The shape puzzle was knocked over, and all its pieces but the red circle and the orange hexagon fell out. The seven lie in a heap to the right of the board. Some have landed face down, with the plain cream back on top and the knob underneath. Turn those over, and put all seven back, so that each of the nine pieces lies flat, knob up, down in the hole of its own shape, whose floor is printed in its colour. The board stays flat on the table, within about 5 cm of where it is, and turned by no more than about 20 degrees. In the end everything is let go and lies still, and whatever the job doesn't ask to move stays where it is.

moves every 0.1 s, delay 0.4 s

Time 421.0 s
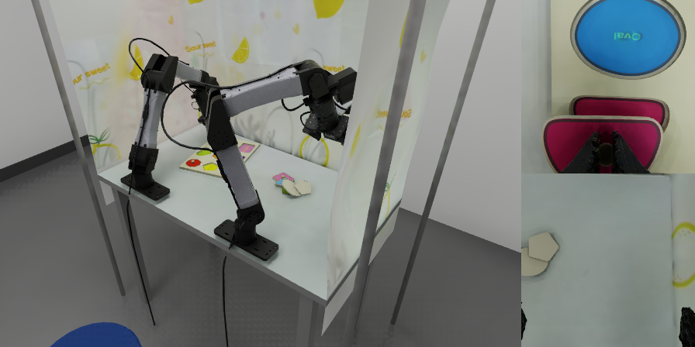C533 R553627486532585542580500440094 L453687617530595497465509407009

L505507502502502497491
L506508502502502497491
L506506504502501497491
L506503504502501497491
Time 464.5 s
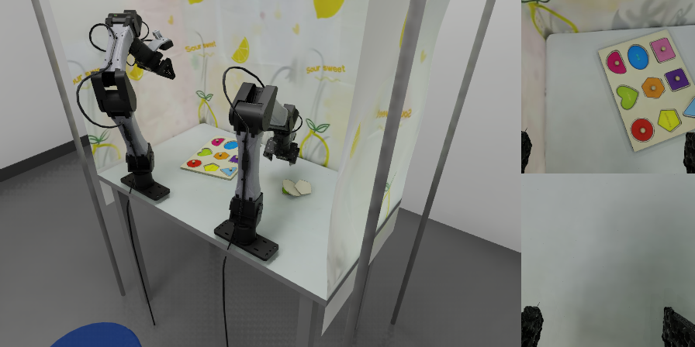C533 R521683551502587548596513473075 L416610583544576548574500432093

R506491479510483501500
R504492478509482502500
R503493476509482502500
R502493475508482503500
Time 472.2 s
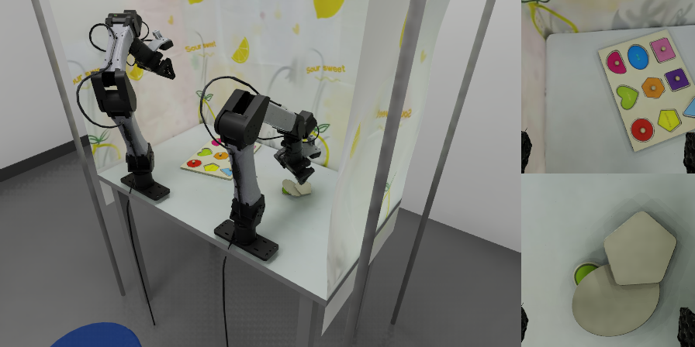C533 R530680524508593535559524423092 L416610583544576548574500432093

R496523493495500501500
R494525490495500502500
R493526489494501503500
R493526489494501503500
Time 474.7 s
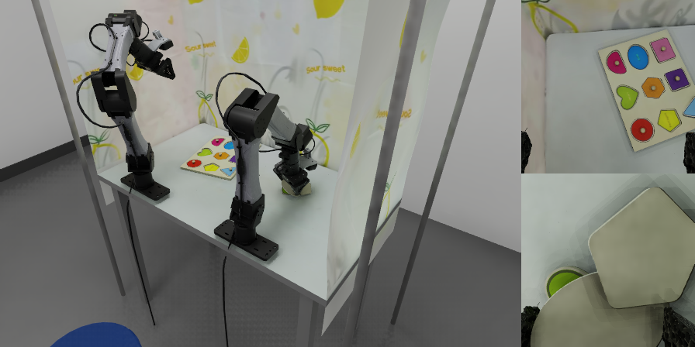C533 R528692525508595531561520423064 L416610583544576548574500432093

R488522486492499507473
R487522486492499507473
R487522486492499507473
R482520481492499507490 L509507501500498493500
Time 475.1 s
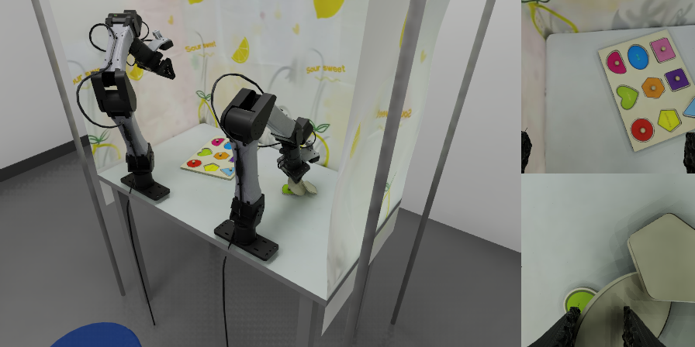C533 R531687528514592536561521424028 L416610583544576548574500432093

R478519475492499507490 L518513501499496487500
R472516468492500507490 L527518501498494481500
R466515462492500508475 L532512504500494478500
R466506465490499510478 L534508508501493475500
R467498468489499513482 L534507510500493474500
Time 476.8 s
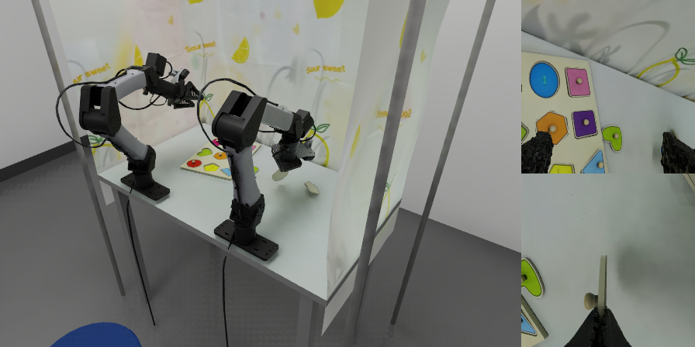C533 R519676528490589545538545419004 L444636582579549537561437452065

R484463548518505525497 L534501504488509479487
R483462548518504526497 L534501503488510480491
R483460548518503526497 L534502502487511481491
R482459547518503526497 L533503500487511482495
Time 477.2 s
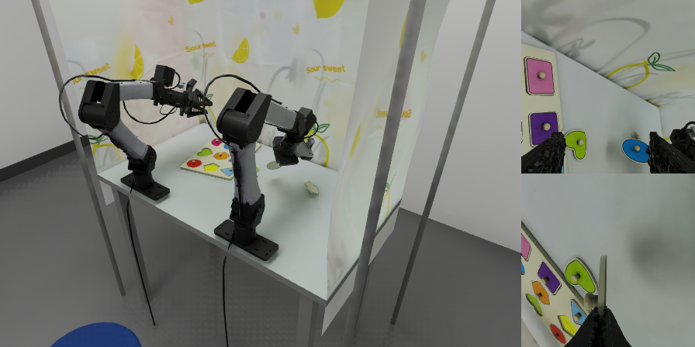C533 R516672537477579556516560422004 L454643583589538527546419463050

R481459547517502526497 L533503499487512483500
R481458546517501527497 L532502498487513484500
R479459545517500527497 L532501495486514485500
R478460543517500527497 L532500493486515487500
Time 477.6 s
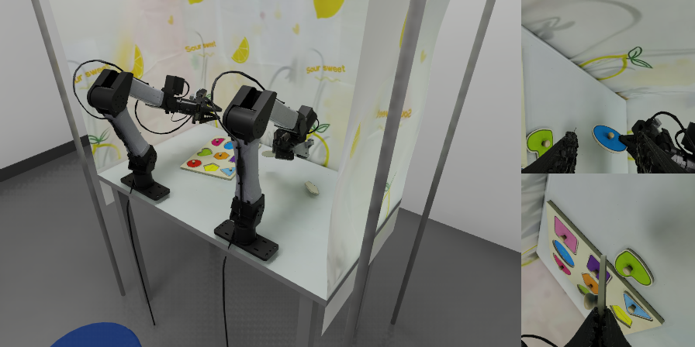C533 R513668547465566566493569428004 L464649584595527513530407477036

R482464532514498519497 L522493494492511489500
R481471524512497515497 L521487494494510490500
R480477518509496512497 L521483495496510491500
R478482517508496510497 L523488495495510492500
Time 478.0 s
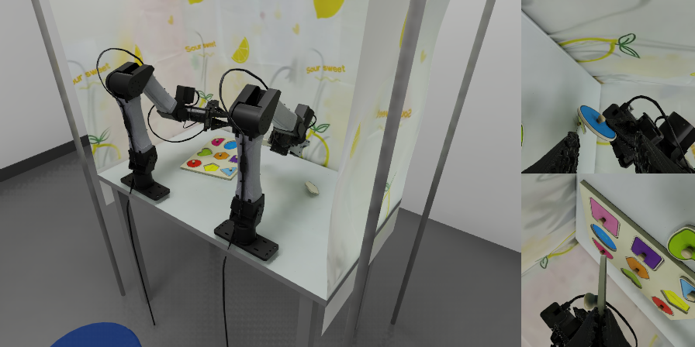C533 R508664559455550574471570435004 L473656584598518497517402496035

R481486512507495508497 L517491496496508494500
R487487507506495505497 L513491496499505495500
R492488503505496503497 L512489496501503495500
R492489502505495501497 L513490496503502496500
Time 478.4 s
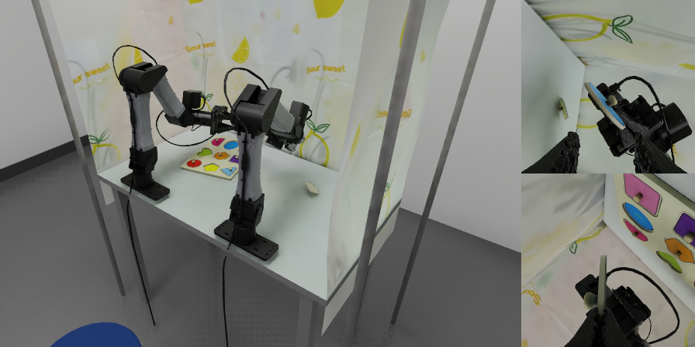C533 R504659566450537579459570441004 L480658581598510486511401507035

R492490501505495501497 L513493497503501497500
R492490501505495501497 L512494499503500497500
R493492501504496500497 L512495501503499497500
R494494500503497500497 L512496502503498497500
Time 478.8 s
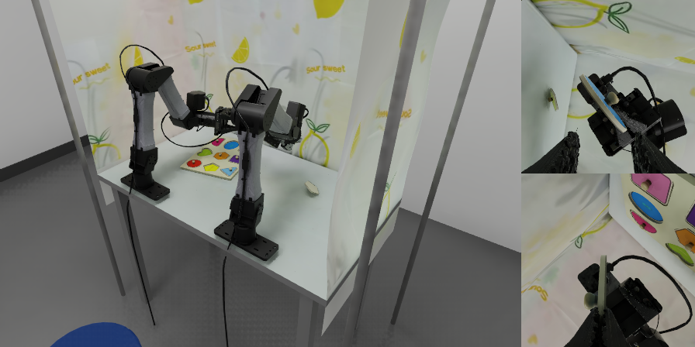C533 R502658569449534579456569442004 L483657579598507480509401511035

R496497500 L510496504503498498500
R499498500 L507495506503498498500
L506495508503497498500
L505495507503497498500
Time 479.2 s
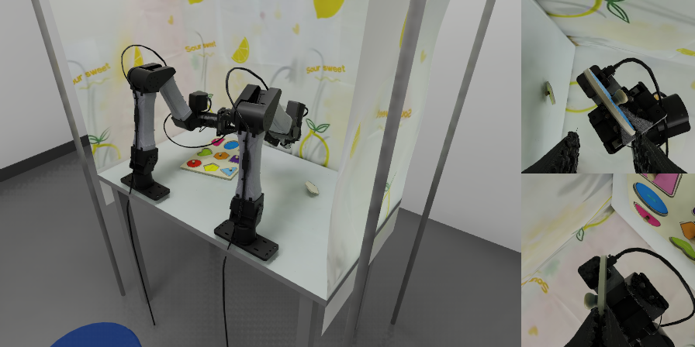C533 R501656569446531579457570443004 L486657576597506477509401512035

L505496507503497498500
L505496507503498498500
L504496505502498498500
L503497503
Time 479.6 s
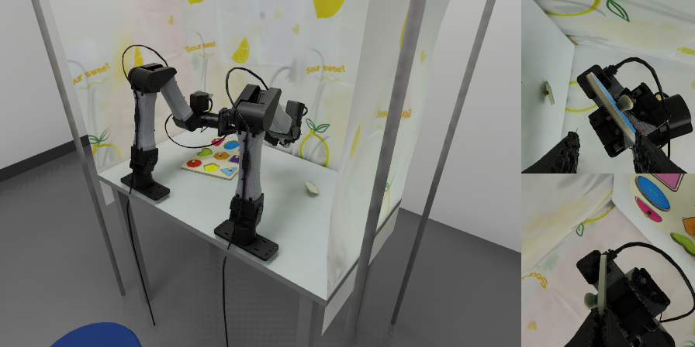C533 R500655569445529578458571444004 L486657576597506477509401511035

L501498501
hold
hold
hold
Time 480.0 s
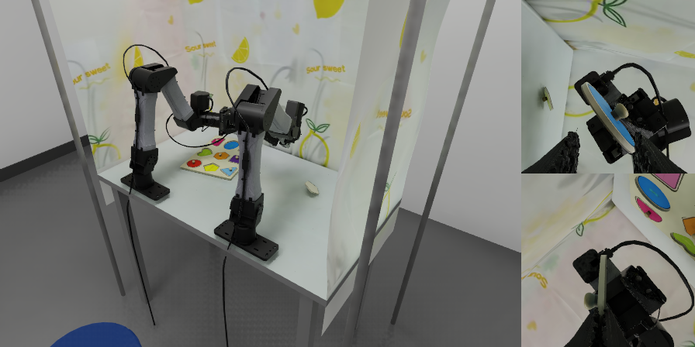C533 R500655569445529578458571444004 L487656577598505479507401510035

hold
R500500500499500500517
R500500500499500500517
R500500500499500500513
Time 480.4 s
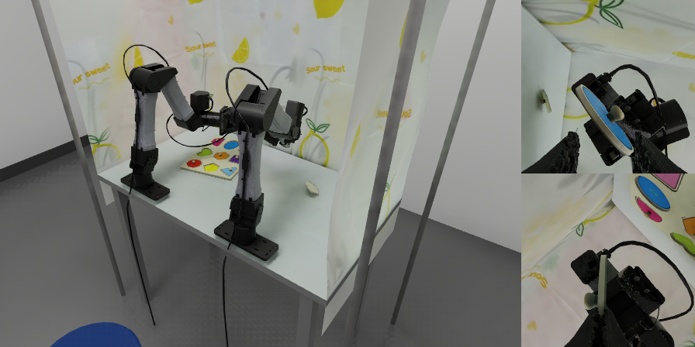C533 R500655569445529578458571444004 L488656577598505479507401509035

hold
hold
hold
R500500500
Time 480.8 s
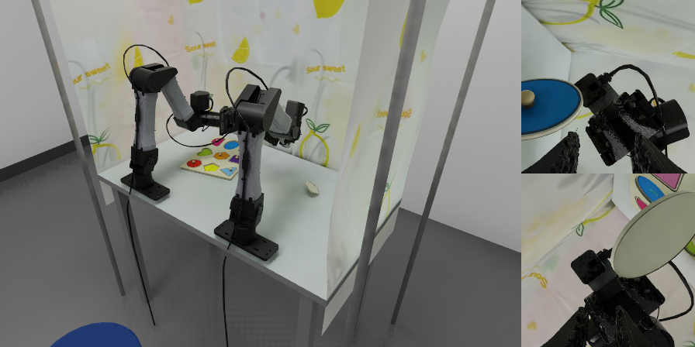C533 R500655569445529578458571444019 L488656577598505479507401509035

hold
hold
R500498501
R500496499502496492500 L490495501506495501500
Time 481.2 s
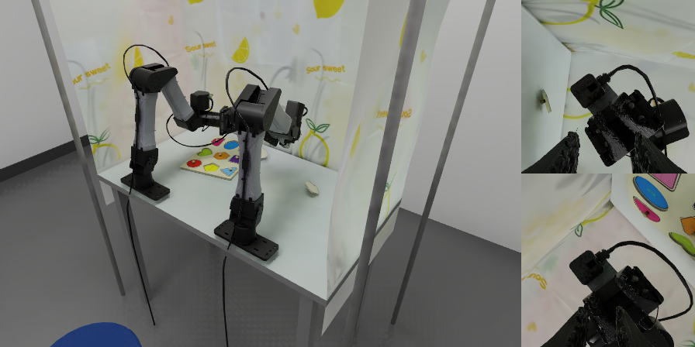C533 R500656569445530578457570443019 L488656577598505479507401509035

R499494496502492485500 L480488502512490502500
R499492494502489480500 L470482501518487504500
R499491492502487477500 L464476503522484505500
R498493489501486475500 L463481505522484508500
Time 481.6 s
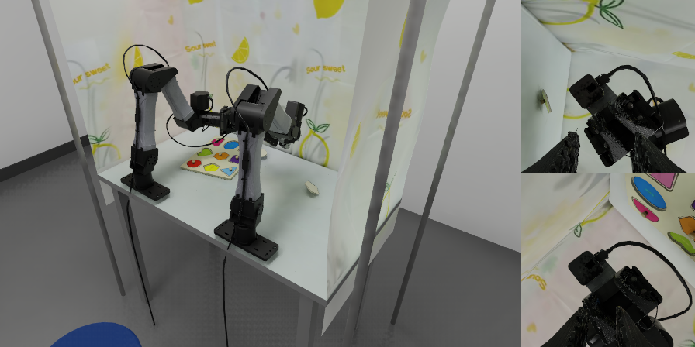C533 R500656568445531578457570442019 L488656577598505479507401509035

R497494486501486475500 L463491504520484512500
R496495485500486474513 L463498504518484515512
R495496484500485475513 L462501503517484517512
R496495485500485474517 L461501502516486518517
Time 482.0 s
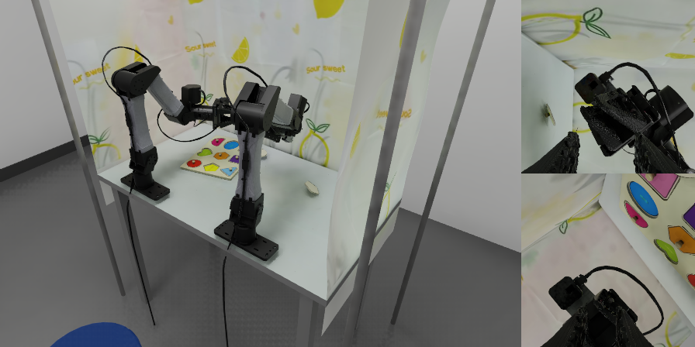C533 R500654568443539573476577441019 L480646578599507492506401491035

R497494485500485474511 L461499502516487519510
R497495485500486474517 L461493503517488521515
R498495485500486474511 L462488502518489521510
R499494485500486474517 L461487500518491522515
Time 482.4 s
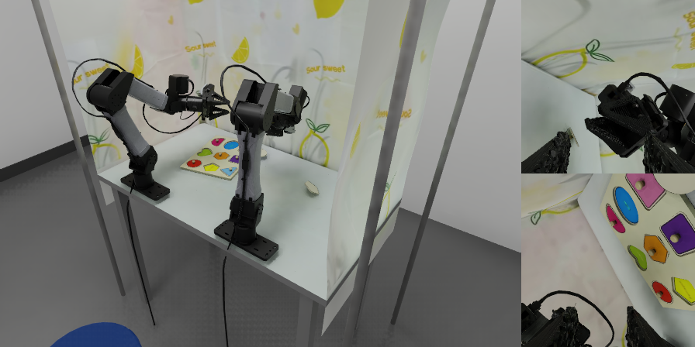C533 R500652566445552566503580440034 L470639579598515510517406471048

R500491485501486474511 L459489498517492524510
R501490486501486474517 L458490498516493525514
R501489486501486474511 L458489496515495526509
R502488486501486474517 L458489494514497527515
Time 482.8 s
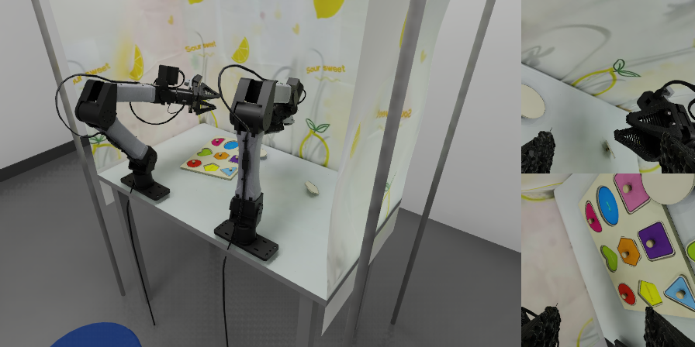C533 R499651563450564558531576443055 L459634581593527527536417458067

R502488486502486473511 L458488492513498528510
R503487486502486473515 L458488490511500529506
R504487487502486473509 L458490490509501529500
R505486488502486473505 L458492490507503530500
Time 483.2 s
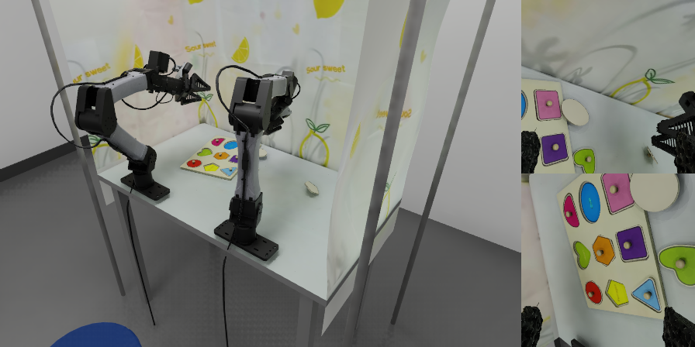C533 R498650561458575552556566450077 L448627584583539540556435448085

R505486488502487473500 L458494489505505530500
R505487488502488474500 L461494487503507529500
R506486490502489477500 L465495484502507527500
R508487492502491480500 L472497482500508523500
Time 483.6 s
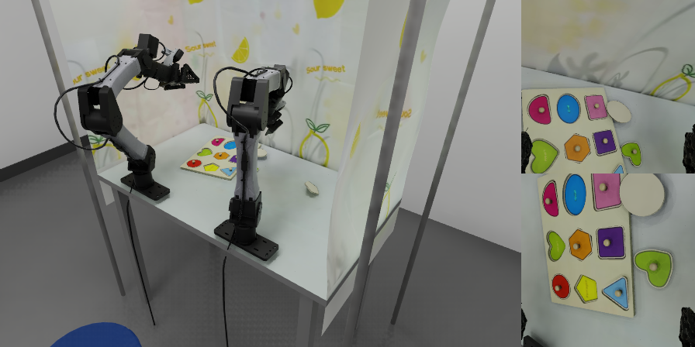C533 R497648558470583547577550460093 L436618585570551551571460442092

R508487493502493482500 L477498481499507519500
R507488493502494484500 L480499483498507515500
R505487494503495486500 L483500484497506513500
R505487495503496489500 L486500484497505510500
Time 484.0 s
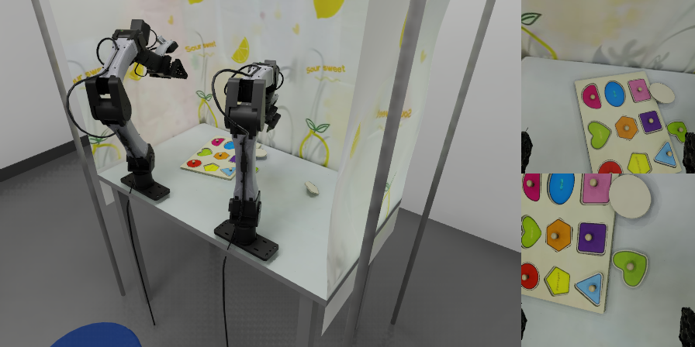C533 R496647556482588545590533472093 L425613587556564553577483439092

R505488495503497490500 L489499484497505509500
R505490495502497491500 L490499485497504507500
R505491496502498493500 L493500486497503505500
R504489494502495488500 L496502486497502503500
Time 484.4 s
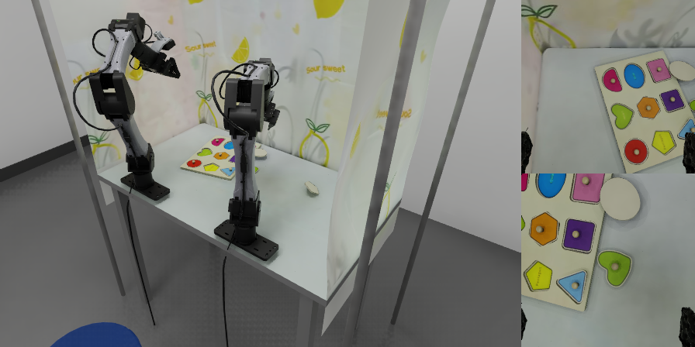C533 R497646554490589544596521480094 L419611586548571551576495435092

R504488492502492483500 L498502486497501502500
R503488493502493484500 L499501487
R505490494502496489500 L499500488
R507494494501500493500 L500500488
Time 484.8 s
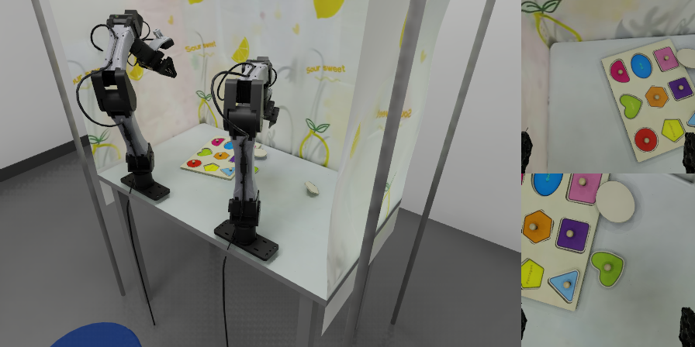C533 R497645554494589544598514484094 L416610586545574550574500433092

R507496495501501495500 L500499489
R505496495501501496500 L500499492
R504496495501501497500 L500498494
R503497496 L500498496
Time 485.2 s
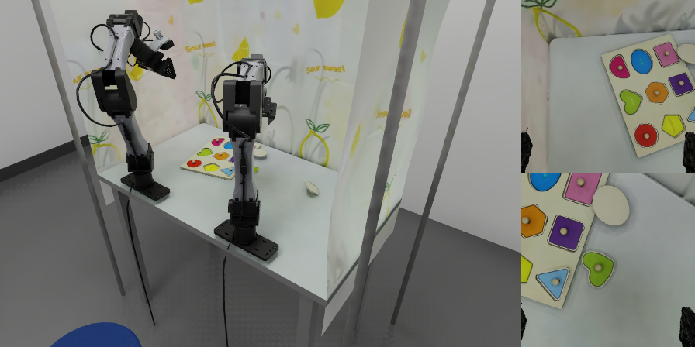C533 R496643553501589546600504491094 L416610585544575549574500433092

R502500497 L500498498
R501503498
R500504498
R500503499
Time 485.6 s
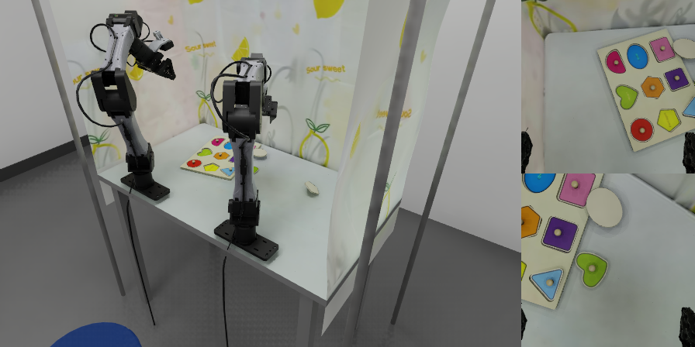C533 R498641553504588547600501491094 L416611583544576547573499432092

hold
hold
hold
R498511502499496500500
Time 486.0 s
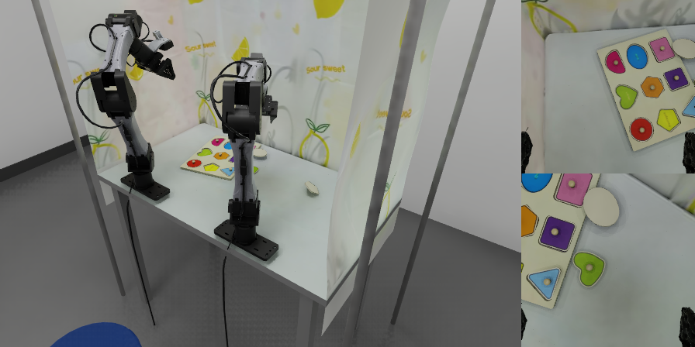C533 R498641552505588547600500490094 L416610582544576548573500432092

R496522504499493500500
R494531506499489501492
R493530512502488501492
R493528518504486501481
R493528521505486502485
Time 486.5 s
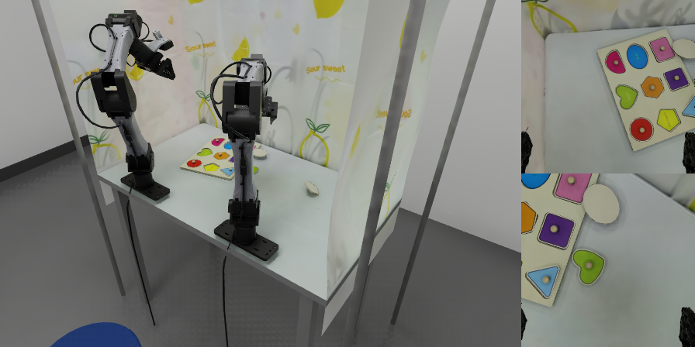C533 R498644551505589545600499492094 L416610582544576548573500432092

R493530521505485502477
R492534521504485503485
R492536520503485503479
R493535521503485503487
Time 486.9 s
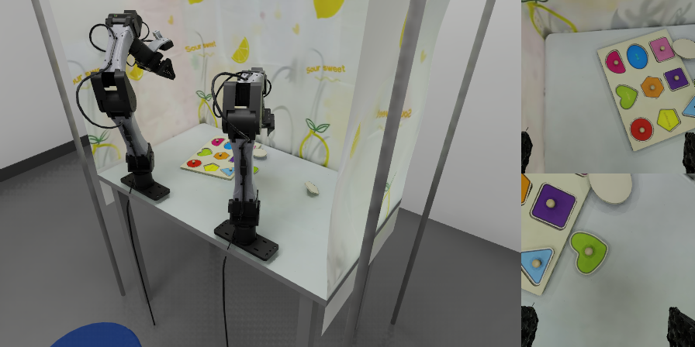C533 R497654550501591541600497502076 L416610582544576548573500432092

R495523519504489503493
R496521518504491503500
R497520516504492503500
R497523515503492503500
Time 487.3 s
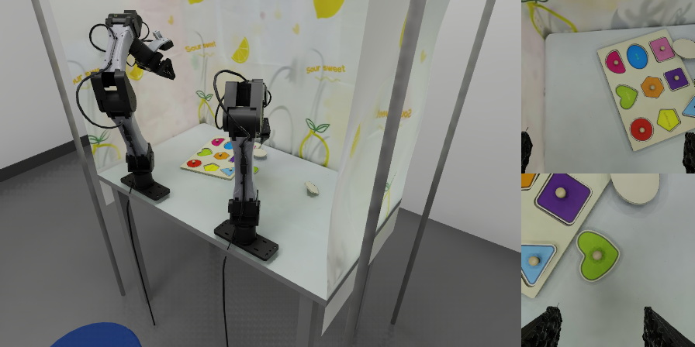C533 R494665552495592540599498517048 L416610582544576548573500432092

R498520512501494503500
R498517512502494503500
R499514512502495503500
R498515510502495504500
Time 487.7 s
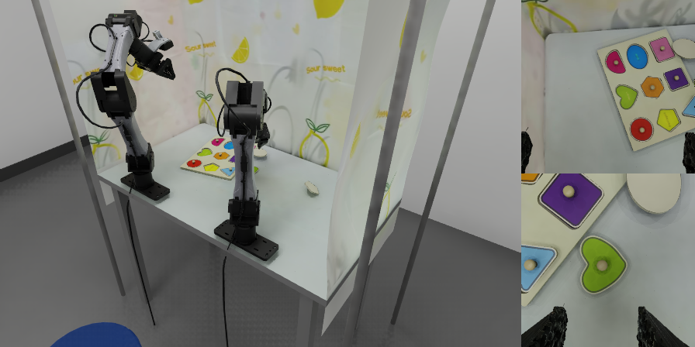C533 R493671554492591540597498526045 L416610582544576548573500432092

R498516509501496504500
R498516508501496504500
R499516509501496503500
R499515509501497503500
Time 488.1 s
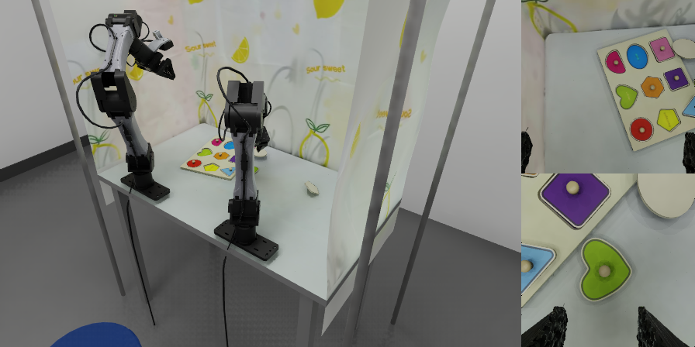C533 R492674555490591540595497531045 L416610582544576548573500432092

R499512508501498504500
R499509507501499504500
R499508507501499504500
R500508506501499504500
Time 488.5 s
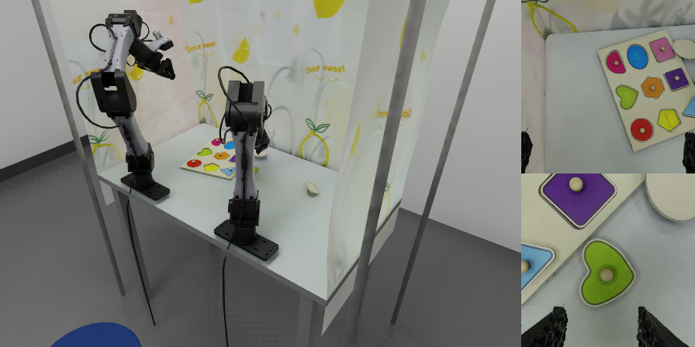C533 R492677556488591539594497535045 L416610582544576548573500432092

R500508506501499504500
R500507505500500503500
R499503503
R499500502
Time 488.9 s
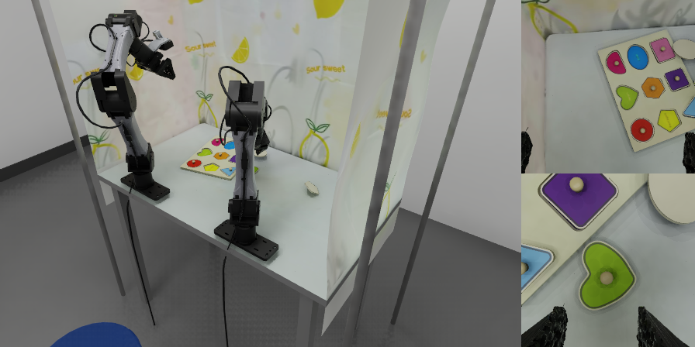C533 R492678556488591539593497536045 L416610582544576548573500432092

R499498502
hold
hold
hold
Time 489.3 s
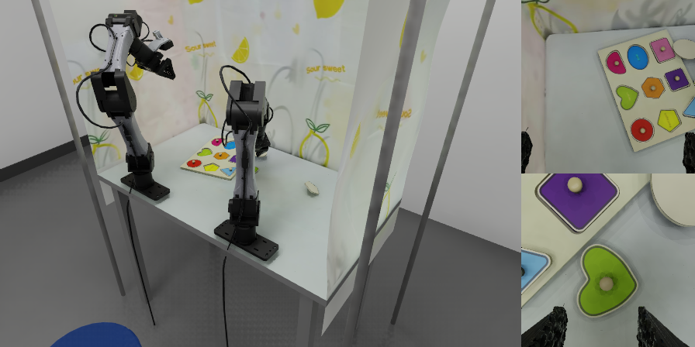C533 R492680557485591539593500536045 L416610583544576548573500432092

R500504503
R498509505
R497514507
R497516508
R497516508
R495517507
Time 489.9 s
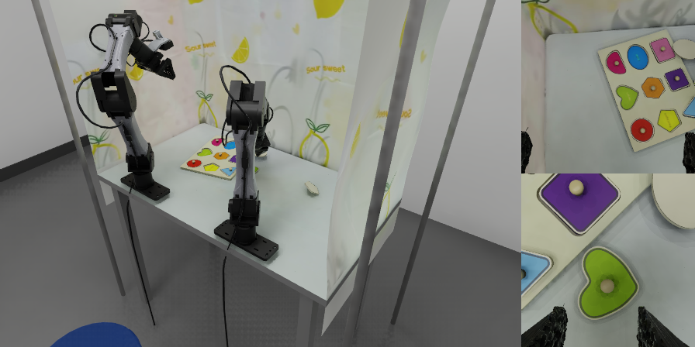C533 R492681558484591539593500536045 L416610583544576548573500432092

R495516504
R495515502
R495513500
R496512499
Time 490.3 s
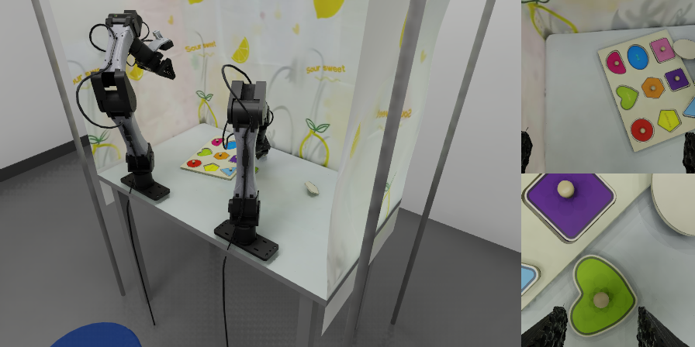C533 R492685560485591539593500536045 L416610583544576548573500432092

R495512499
R495512498
R495512498
R496512498
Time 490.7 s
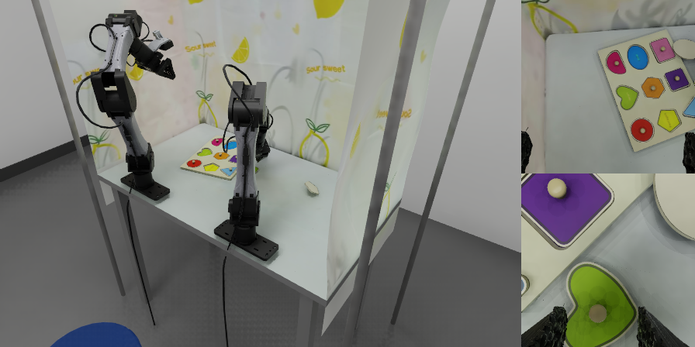C533 R492689561485590540593500536045 L416610583544576548573500432092

R496511498
R496511498
R496509497
R495507497
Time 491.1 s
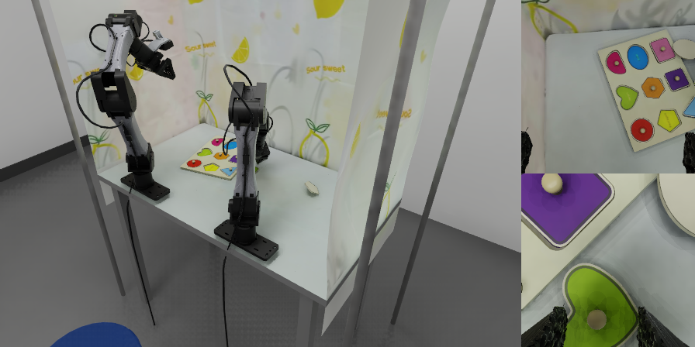C533 R492691562485590540593500536045 L416610583544576548573500432092

R495506497
R495505497
R495505497
R495505496
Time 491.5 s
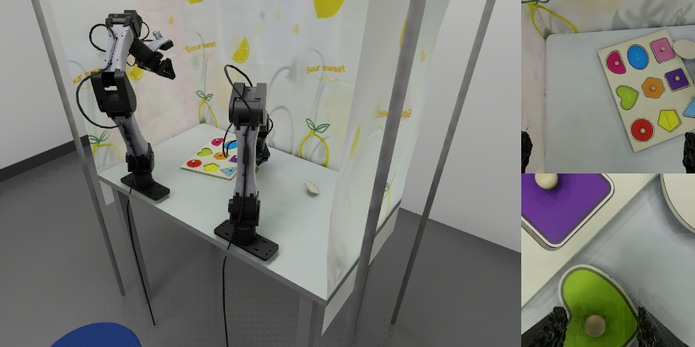C533 R492693562485590540593500536045 L416610583544576548573500432093

R496505497
R499503498
R501501499
R502500500
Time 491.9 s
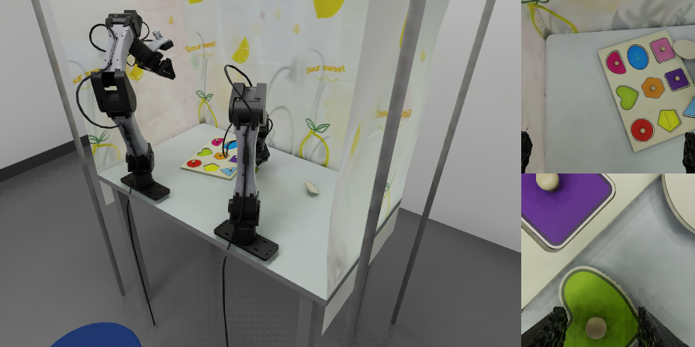C533 R491694562484590540593500536045 L416610583544576548573500432093

R502500500
hold
hold
hold
